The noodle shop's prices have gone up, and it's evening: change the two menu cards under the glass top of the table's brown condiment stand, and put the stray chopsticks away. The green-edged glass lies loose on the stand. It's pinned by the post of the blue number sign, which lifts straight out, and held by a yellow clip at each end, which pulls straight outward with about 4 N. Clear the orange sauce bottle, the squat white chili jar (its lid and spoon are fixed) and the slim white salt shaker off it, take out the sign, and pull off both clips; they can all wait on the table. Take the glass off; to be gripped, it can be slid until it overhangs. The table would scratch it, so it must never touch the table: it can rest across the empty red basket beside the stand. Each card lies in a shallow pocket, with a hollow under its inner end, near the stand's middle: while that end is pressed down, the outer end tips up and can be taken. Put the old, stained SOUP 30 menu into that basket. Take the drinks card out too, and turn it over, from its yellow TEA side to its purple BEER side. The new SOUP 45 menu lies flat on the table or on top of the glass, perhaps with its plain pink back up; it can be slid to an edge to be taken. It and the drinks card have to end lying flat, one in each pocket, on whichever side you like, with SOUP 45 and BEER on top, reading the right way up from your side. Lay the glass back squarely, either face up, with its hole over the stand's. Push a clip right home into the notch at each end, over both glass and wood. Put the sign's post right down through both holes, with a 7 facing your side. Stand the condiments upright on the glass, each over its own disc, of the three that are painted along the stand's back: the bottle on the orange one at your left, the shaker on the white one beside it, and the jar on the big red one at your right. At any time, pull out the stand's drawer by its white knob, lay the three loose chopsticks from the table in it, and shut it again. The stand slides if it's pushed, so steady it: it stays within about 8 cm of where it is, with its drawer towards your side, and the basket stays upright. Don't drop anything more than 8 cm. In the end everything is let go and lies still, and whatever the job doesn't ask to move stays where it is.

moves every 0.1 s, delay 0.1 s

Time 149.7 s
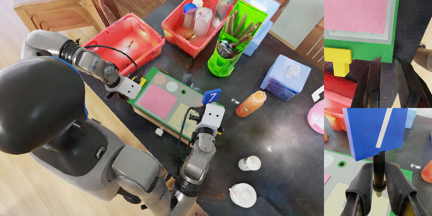C570 R537658310520538591597505477013e507650234 L471670322531595492450509414015e421614336

R521501460480502498490e517468478
R518504458478502497490e514465477
R515506459479502497490
R513507461480503495490
R512509462479503493490
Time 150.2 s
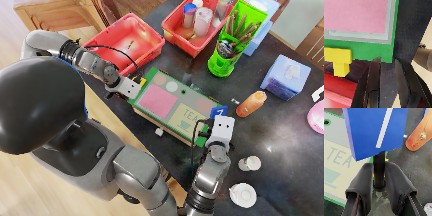C570 R542661293518564575598497479013e513638225 L471670322531595492450509414015e421614336

R511510463479503491490
R511512463478504490490
R510514462478504490490
R510516462478504489490
R509519462478504489490
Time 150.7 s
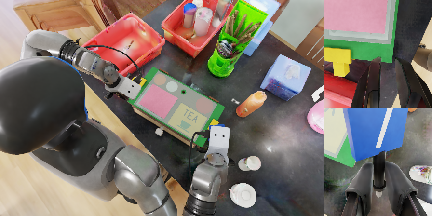C570 R541668277523583550597484482013e513630220 L471670322531595492450509414015e421614336

R509519462478505488490e501485495
R508512473485504491490e502486497
R505514474486504493490
R505517471485504492490
R506515473486503492490
